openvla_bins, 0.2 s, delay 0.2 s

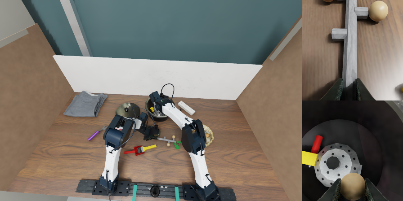R 86 59 940, 20 9 98, 94 25 -21, 23. L 38 278 917, 71 56 42, -19 73 -65, 14. Camera 882, 2 -67 -74

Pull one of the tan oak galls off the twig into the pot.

128 128 128 128 128 128 26 128 128 128 128 128 128 0
